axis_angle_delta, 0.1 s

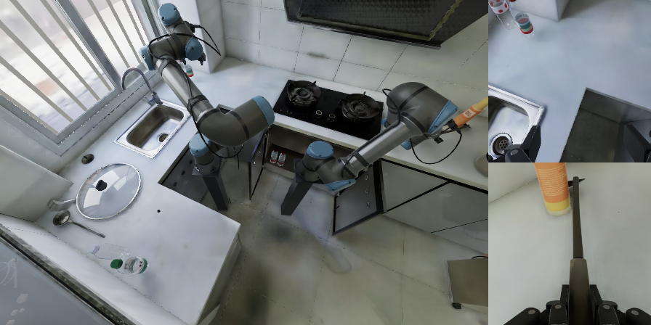R 279 -1089 41, 33 -70 -63, -93 -35 -10, 24. L 369 366 419, 49 2 -87, 1 -100 -2, 87. Camera -562 7 977, 52 7 -85, 8 -100 -3

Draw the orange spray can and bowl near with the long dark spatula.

right position: -0.4 -0.6 -1.2; rotation: -0.84 0.52 -0.14 4.1; gripper: 0.0
